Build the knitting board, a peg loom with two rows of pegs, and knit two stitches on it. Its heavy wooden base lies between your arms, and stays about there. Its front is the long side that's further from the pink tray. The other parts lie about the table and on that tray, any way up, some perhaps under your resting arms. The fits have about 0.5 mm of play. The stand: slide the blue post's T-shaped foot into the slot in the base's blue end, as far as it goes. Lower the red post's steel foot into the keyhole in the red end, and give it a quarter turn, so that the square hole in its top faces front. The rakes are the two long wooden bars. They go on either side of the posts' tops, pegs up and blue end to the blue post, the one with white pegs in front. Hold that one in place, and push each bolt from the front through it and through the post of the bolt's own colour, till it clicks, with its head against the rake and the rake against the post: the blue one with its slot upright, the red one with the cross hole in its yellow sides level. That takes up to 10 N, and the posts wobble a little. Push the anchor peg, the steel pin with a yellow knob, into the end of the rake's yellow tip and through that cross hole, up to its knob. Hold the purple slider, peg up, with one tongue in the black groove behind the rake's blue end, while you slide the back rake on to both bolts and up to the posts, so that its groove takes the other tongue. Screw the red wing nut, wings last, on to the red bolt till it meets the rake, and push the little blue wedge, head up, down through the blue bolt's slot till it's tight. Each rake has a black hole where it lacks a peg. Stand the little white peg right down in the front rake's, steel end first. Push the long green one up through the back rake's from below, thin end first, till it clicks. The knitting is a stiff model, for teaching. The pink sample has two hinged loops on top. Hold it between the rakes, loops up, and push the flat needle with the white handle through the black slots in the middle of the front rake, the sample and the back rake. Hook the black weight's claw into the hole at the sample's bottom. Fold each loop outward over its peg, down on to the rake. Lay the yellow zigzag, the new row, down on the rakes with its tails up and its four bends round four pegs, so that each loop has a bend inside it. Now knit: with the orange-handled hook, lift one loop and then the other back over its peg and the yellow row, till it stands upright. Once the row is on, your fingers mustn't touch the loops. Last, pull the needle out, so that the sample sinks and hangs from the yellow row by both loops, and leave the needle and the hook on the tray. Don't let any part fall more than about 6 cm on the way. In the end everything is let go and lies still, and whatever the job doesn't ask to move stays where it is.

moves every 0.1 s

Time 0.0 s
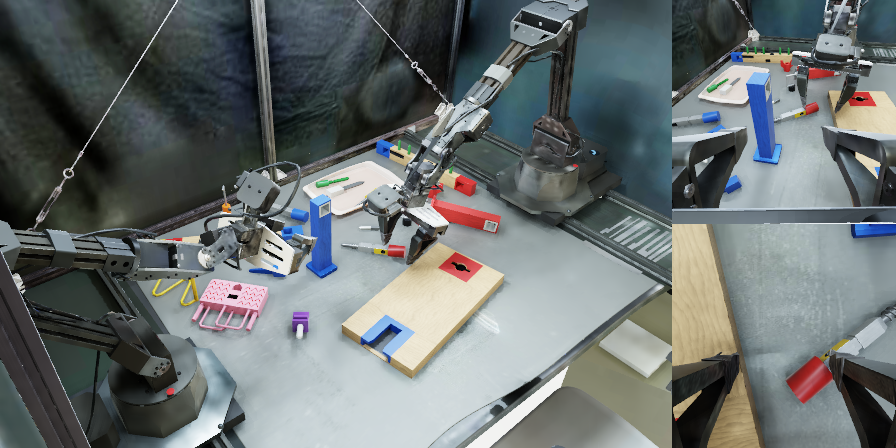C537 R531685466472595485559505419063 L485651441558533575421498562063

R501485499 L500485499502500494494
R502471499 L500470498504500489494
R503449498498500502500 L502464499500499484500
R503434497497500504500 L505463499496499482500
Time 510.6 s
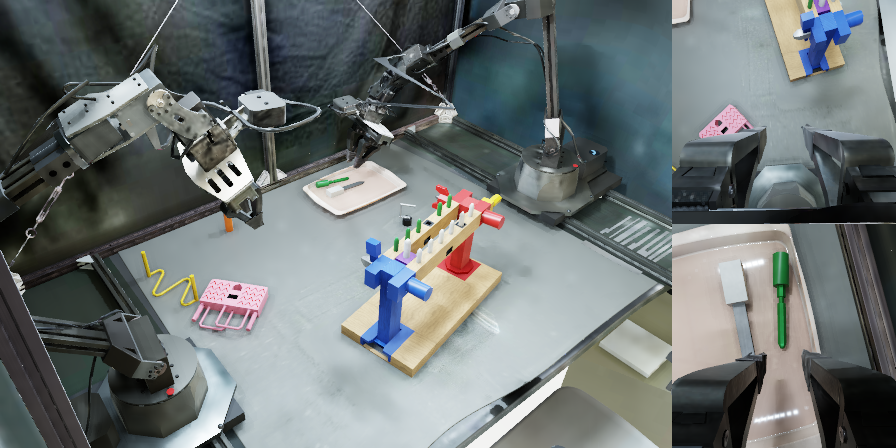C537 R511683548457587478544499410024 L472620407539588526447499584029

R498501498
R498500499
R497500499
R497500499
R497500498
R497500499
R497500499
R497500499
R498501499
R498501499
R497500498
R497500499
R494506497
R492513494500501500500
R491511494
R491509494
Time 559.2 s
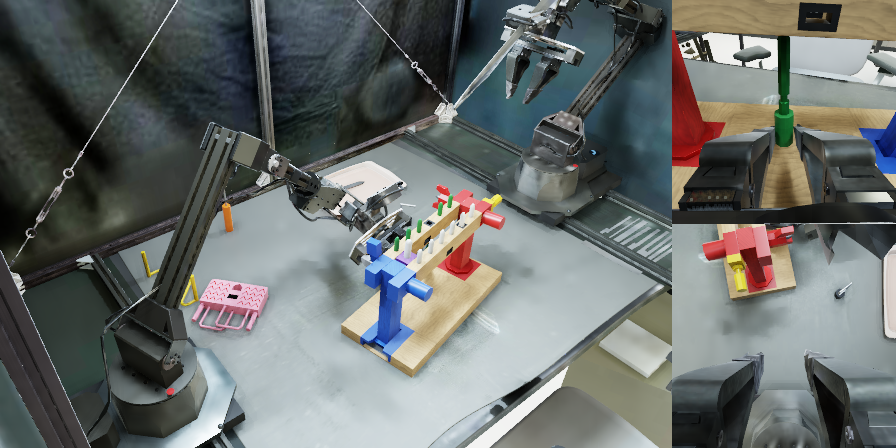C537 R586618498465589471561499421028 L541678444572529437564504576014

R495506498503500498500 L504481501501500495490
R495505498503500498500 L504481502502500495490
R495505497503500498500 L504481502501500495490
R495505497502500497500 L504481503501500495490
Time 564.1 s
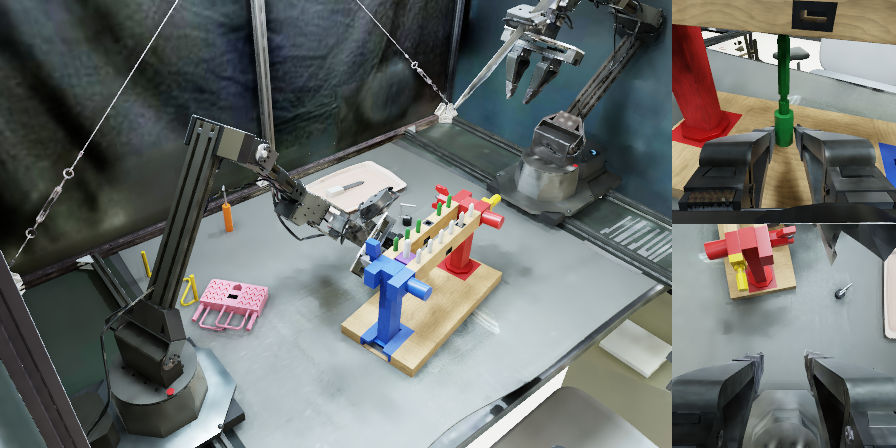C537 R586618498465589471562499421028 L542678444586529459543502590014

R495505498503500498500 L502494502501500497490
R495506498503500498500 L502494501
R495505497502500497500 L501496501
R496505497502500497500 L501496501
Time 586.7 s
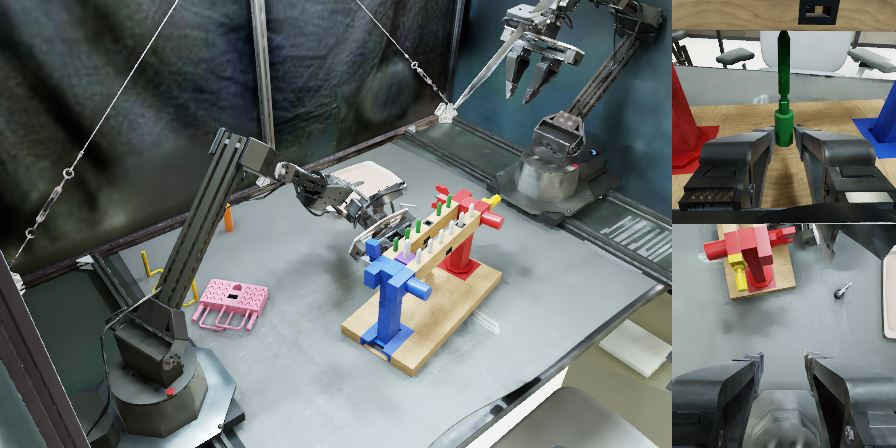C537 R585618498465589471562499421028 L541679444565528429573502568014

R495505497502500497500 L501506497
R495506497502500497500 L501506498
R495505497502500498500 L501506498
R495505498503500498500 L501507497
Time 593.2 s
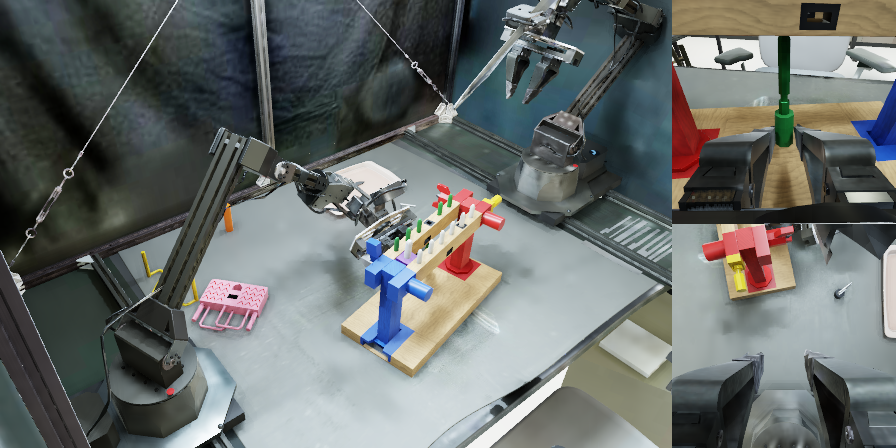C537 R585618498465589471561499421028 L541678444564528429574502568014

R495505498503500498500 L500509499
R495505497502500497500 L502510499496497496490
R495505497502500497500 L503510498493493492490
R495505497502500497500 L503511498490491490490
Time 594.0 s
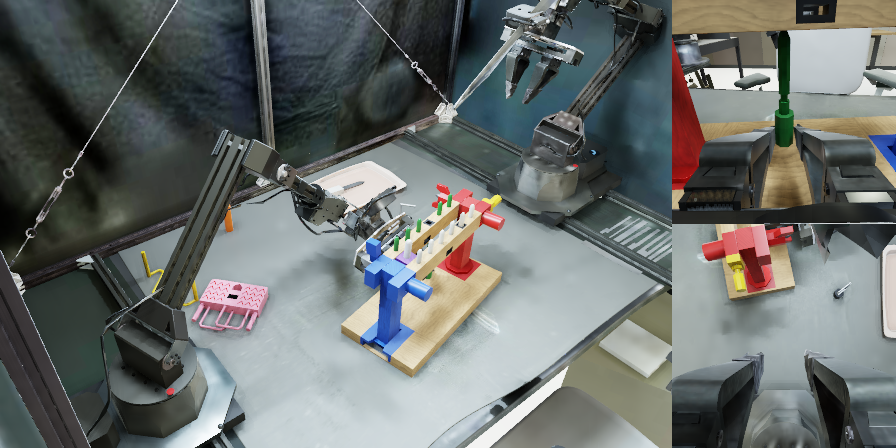C537 R585618498465589471561499421028 L544677443574513434567496574014

R496506497502500497500 L495513501496498501490
R495505497503500498500 L495513501496498501490
R495505498503500498500 L495513502496499501490
R495505497502500498500 L495512502496499501490
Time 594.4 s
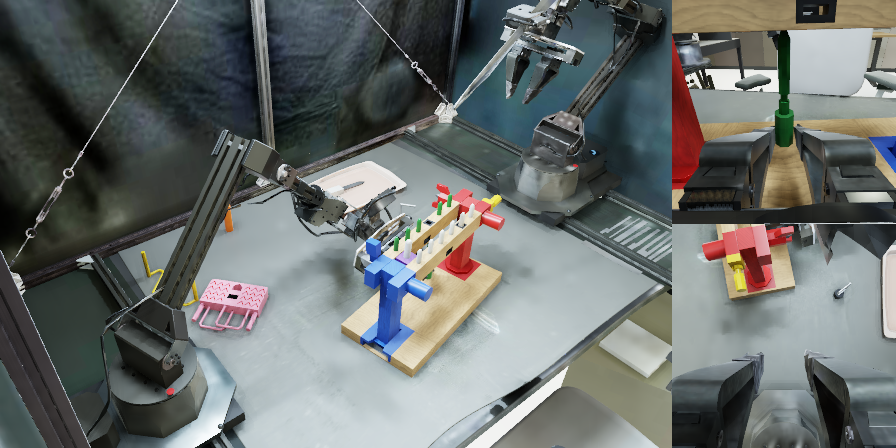C537 R585618498464589472561499421028 L544677443574513434566497575014

R495505497502500497500 L495513502497499501490
R495505498502500497500 L495512502497499501490
R495505497502500497500 L494513502497499501490
R495505498503500498500 L495512503497499501490
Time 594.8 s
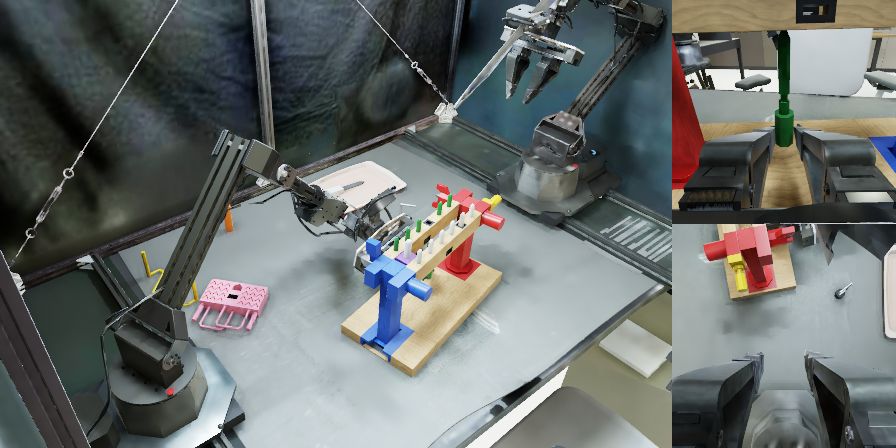C537 R585618498465589471561499421028 L544677443574513434566497575014

R495505498503500498500 L495512502497499501490
R495505497503500498500 L495513502497499501490
R496505497502500497500 L495513502497499501490
R496505497502499497500 L495512502497499501490
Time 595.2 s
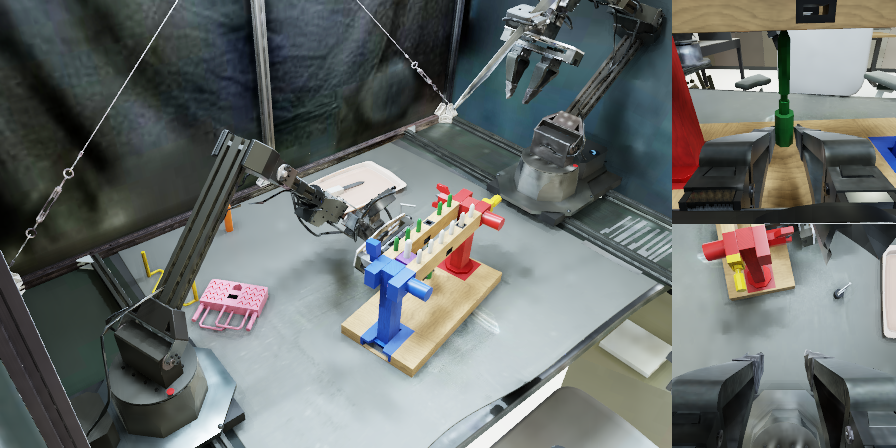C537 R585618498465589471561499421028 L544677443574513434566497575014

R495505497502500497500 L495512503497499501490
R495505498503500498500 L495512502497499501490
R495505498503500498500 L495513502497499501490
R495505498503500498500 L495513502497499501490
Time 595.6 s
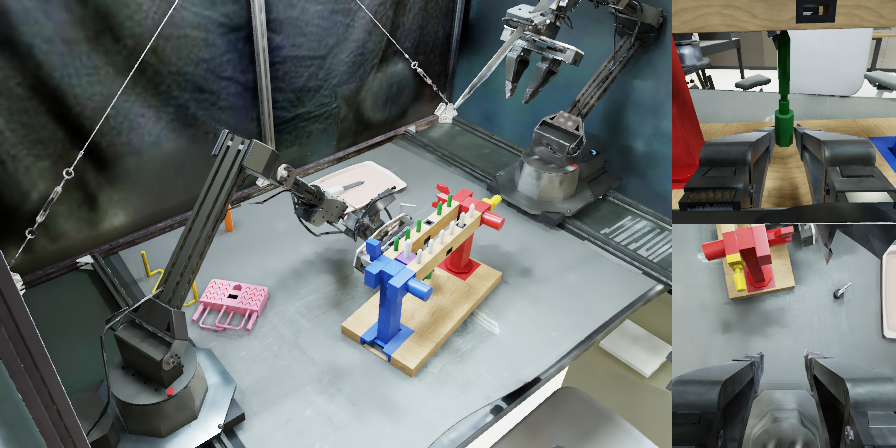C537 R585618498464589472561499421028 L544677443574513434566497575014

R496505497502500497500 L495512502497499501490
R496505496502500497500 L495512502497499501490
R495505497502500497500 L495513502497499501490
R495505497502500497500 L495512503497499501490
R495505498502500498500 L495512503497499501490
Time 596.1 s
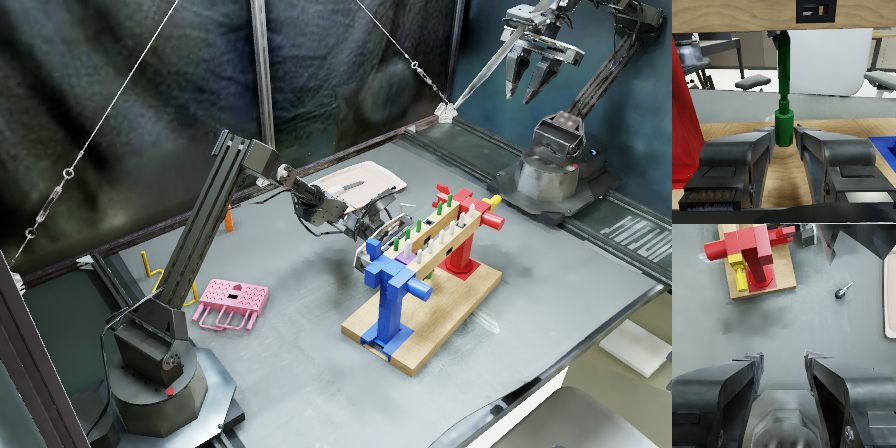C537 R586618498465589471562499421028 L544677443574513434566497575014

R495505498503500498500 L495512502497499501490
R495505498503500498500 L495513502497499501490
R495506497503500497500 L494513502497499501490
R496506497502500497500 L495512502497499501490
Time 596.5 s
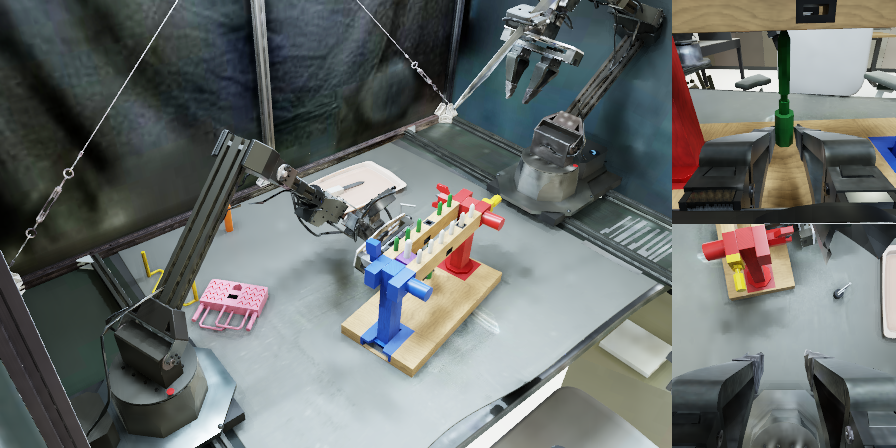C537 R585618498465589471561499421028 L544677443574513434566497575014

R496505497502500497500 L495512502497499501490
R495505497502500497500 L494513502497499501490
R495505497503500498500 L495513502497499501490
R495505498503500498500 L495513502496499501490
R495505497503500498500 L495513502497499501490
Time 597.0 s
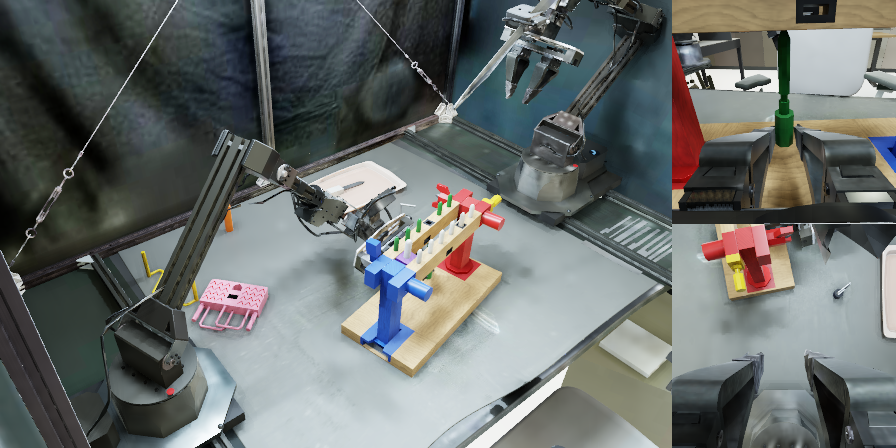C537 R585618498464589472561499421028 L544677443574513434566497575014

R496505497502500497500 L495512502497499501490
R496505497502500497500 L494513502497499501490
R495505497502500497500 L495512503497499501490
R495505497502500498500 L495512503497498501490
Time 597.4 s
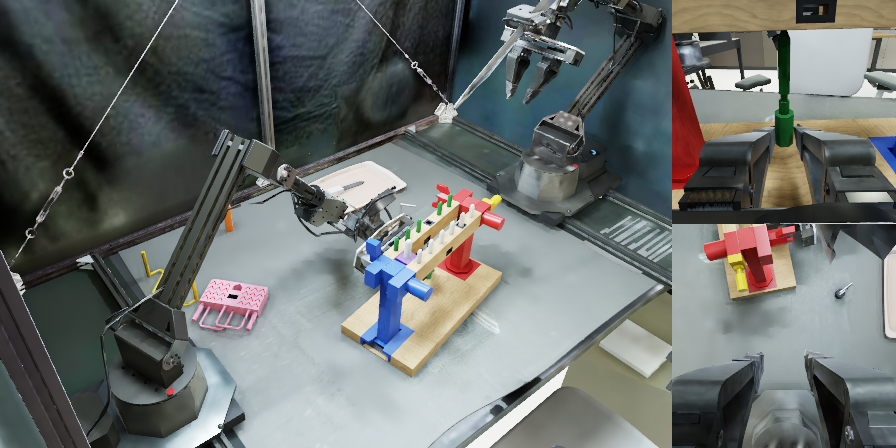C537 R586618498465589471561499421028 L544677443574513434566497575014

R495505498503500498500 L495513502497499501490
R495505498503500498500 L494513502497499501490
R495505498503500498500 L495513502497499501490
R495505497502500497500 L495513502497499501490
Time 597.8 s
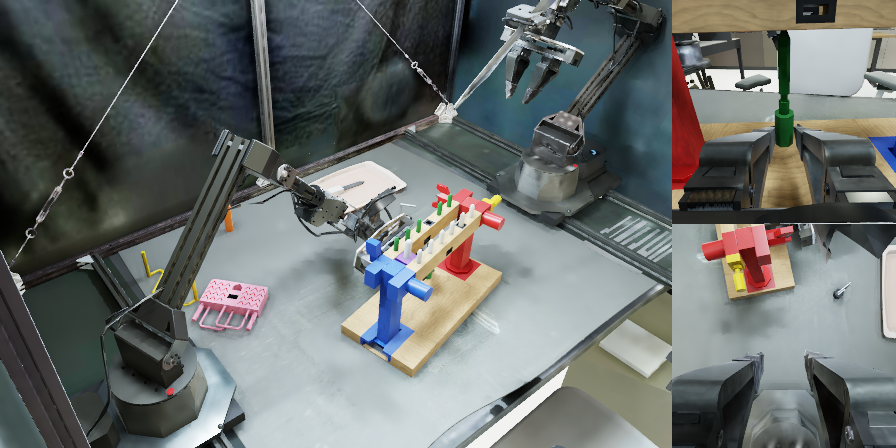C537 R585618498464589472561499421028 L544677443574513434566497575014

R496505497502500497500 L495512502497499501490
R495505497502500497500 L495513502497499501490
R495505498503500498500 L495512502497499501490
R495506498503500498500 L495512503497498501490
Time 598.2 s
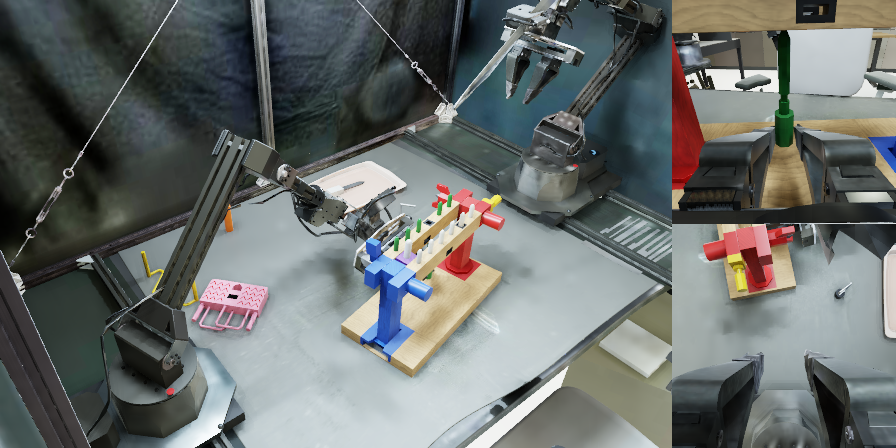C537 R585618498465589471561499421028 L544677443574513434566497575014

R495505498503500498500 L495513502497499501490
R496505497502500497500 L495512502497499501490
R496505497502499497500 L495512503497498501490
R495505497502500497500 L494516502496499502490
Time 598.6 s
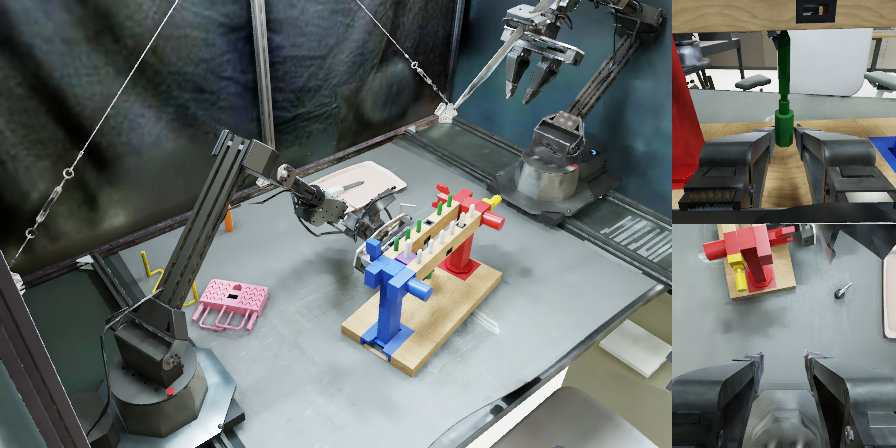C537 R586618498465589471562499421028 L544677443574512434566497575014

R495506498503500497500 L493518501495498502490
R495505498503500498500 L492521501495498503490
R495505497502500498500 L492522501495498503490
R495505497502500498500 L492521502495499503490
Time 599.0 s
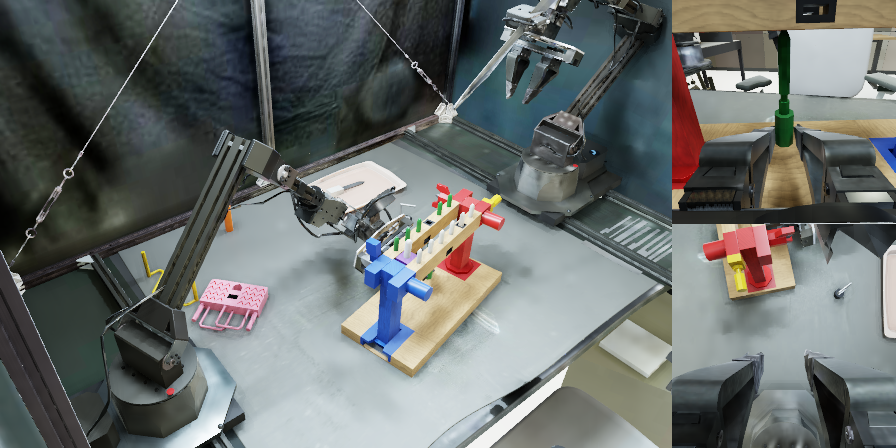C537 R585618498465589471561499421028 L544677443575511435566497575014

R495505497502500498500 L491521501495499503490
R495505498503500498500 L491521502496499503490
R495505498503500498500 L491521502496499504490
R496505497502500497500 L491521502496499504490
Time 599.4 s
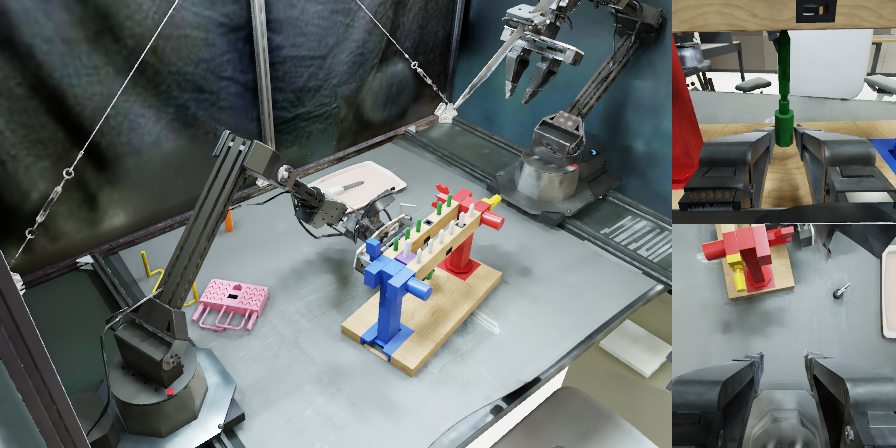C537 R585618498464589472561499421028 L544677442575511434566498575014

R496505497502500497500 L491521502497499504490
R495505497502500497500 L491521502497499504490
R495505497502500498500 L492521502497498504490
R495505498503500498500 L491521502497499504490
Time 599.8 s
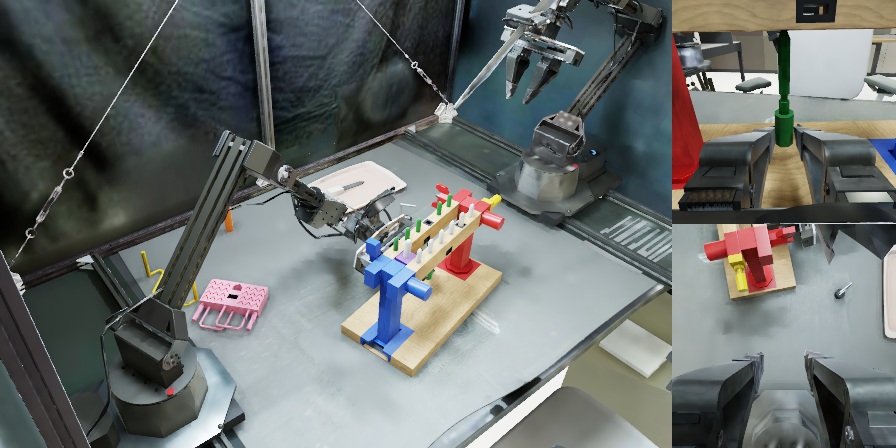C537 R585618498465589471561499421028 L544677442575511434566498575014

R495505498503500498500 L491521503496499504490
R495506497502500497500 L491521502496499504490
R496505497502500497500 L491521502497499504490
R495505497502500497500 L491521502497499503490
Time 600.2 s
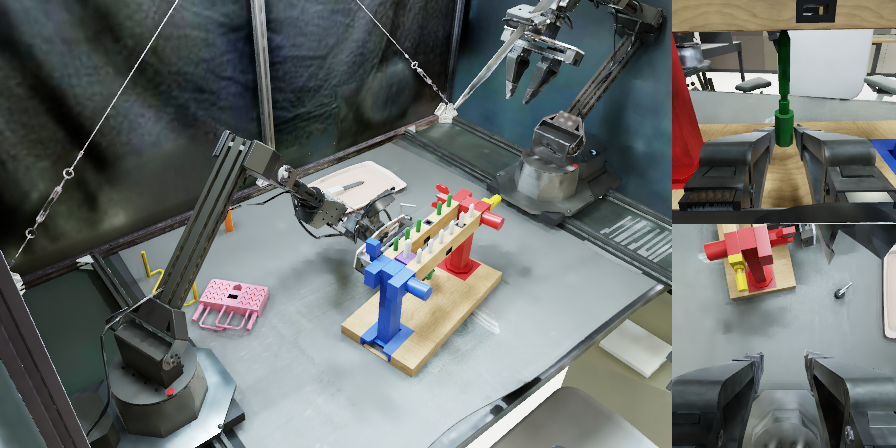C537 R586618498465589471561499421028 L544677442575510434566498575014

R495505498503500498500 L500500500500500500490
R495505498503500498500
R495505498503500498500 L499502500
R496505497502500497500 L499502502
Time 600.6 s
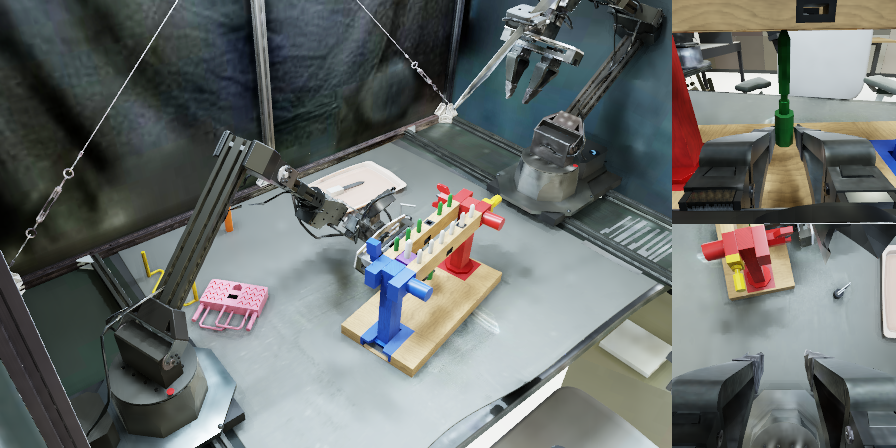C537 R585618498465589472561499421028 L545677442575510434566498575014

R496505497502500497500 L498502502
R495505497502500497500 L498502502
R495505497502500498500 L498502502
R495505497503500498500 L499502502
R495505497503500498500 L498502502
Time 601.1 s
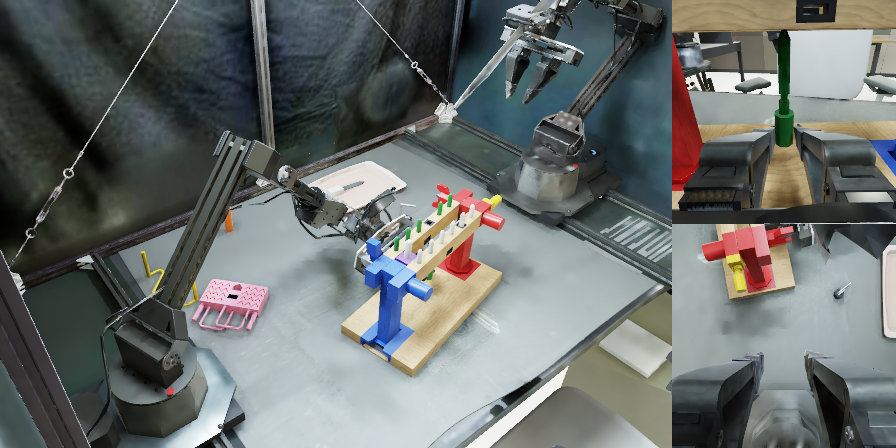C537 R585618498464589472561499421028 L545677442575510434566498575014

R496505497502499497500 L498502502
R495505497502500497500 L498502502
R495505498502500497500 L498502502
R495505498503500498500 L498502502
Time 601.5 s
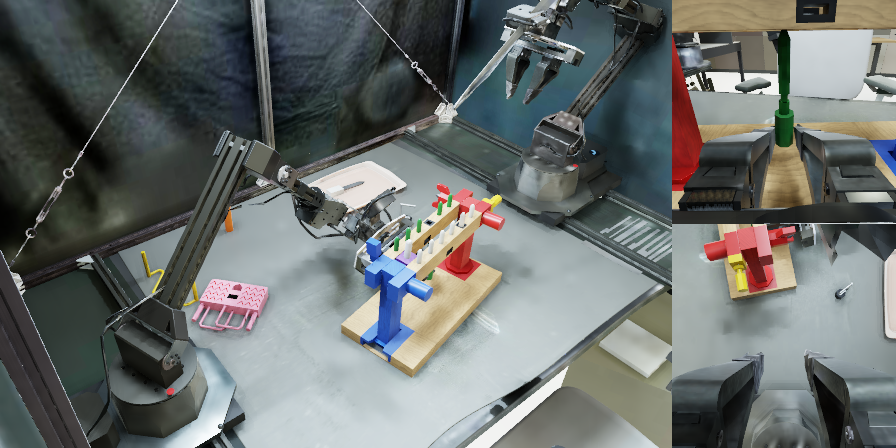C537 R586618498465589471562499421028 L545677442575510434566498575014

R495505498503500498500 L498502502
R495505498503500498500 L498501502
R495505497502500497500 L498502502
R496505497502500497500 L499502501
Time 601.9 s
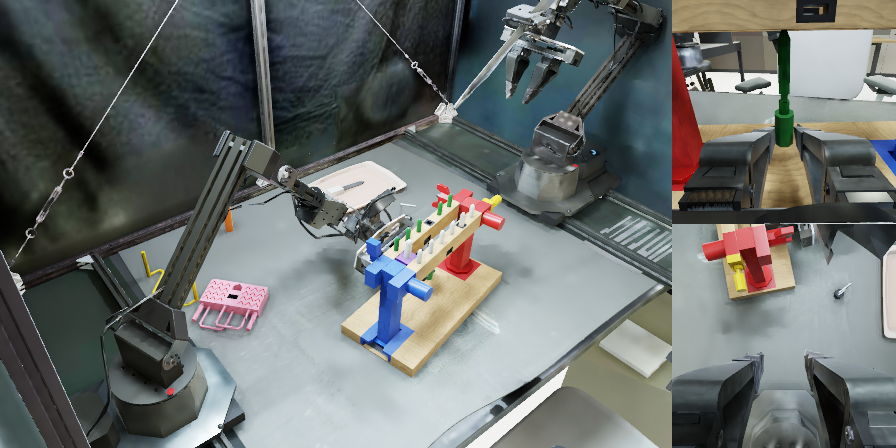C537 R585618498465589471562499421028 L545677442575510434566498575014

R496505497502500497500 L499502501
R495505497503500498500
R495505498503500498500
R495506498503500497500 L499502501
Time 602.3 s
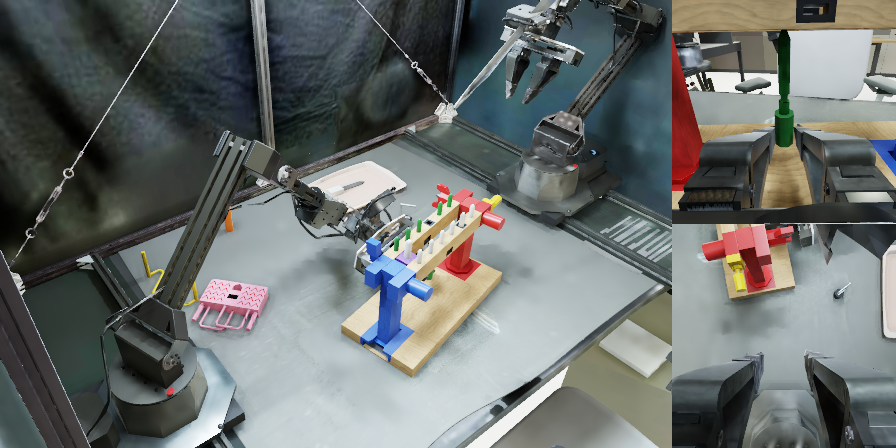C537 R585618498464589472561499421028 L545677442575510434566498575014

R495505497502500497500
R495505497502500497500
R495505497502500498500 L499502501
R495505498503500498500 L499502501
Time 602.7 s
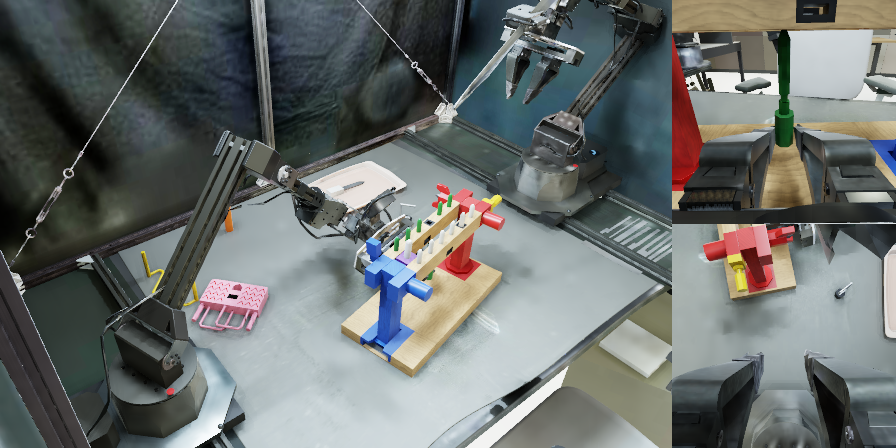C537 R585618498465589471561499421028 L545677442575510434566498575014

R495505498503500498500 L499502501
R495505498502500498500 L499502501
R496505497502500497500
R495505497502500497500
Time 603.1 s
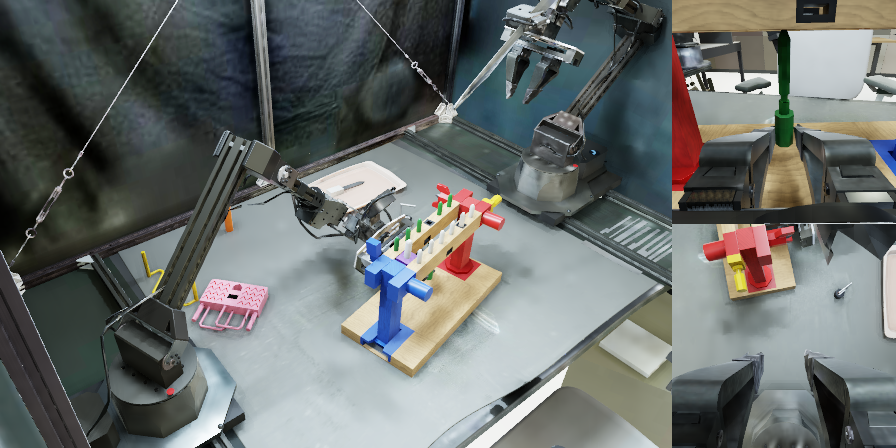C537 R586618498465589471561499421028 L545677442575510434566498575014

R495505497503500498500
R495505497503500498500
R495506498503500497500
R495505497502500497500
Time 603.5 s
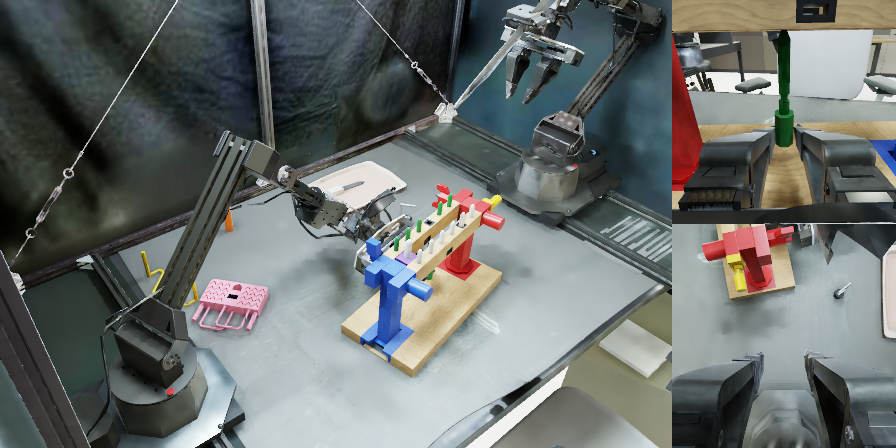C537 R586618498465589471561499421028 L545677442575510434566498575014

R495505498502500497500
R495505497502500498500
R495505497502500498500
R495505497503500498500
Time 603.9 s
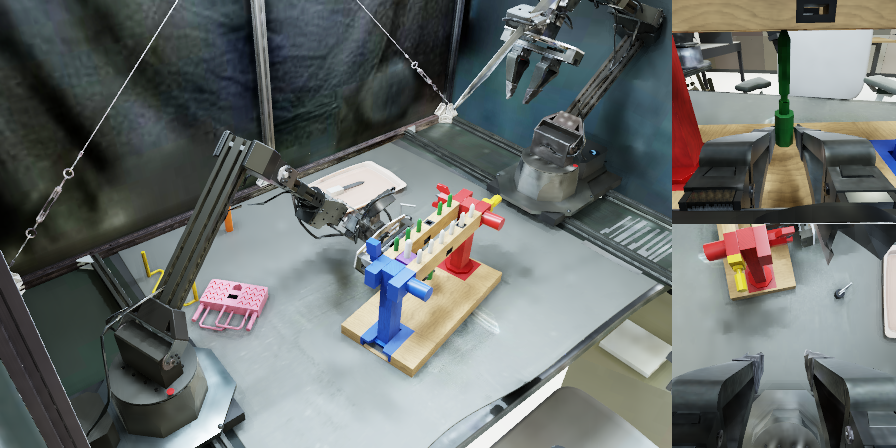C537 R585618498465589471561499421028 L545677442575510434566498575014

R495505498503500498500
R495505497502500498500
R495505497502499497500
R495505497502500497500
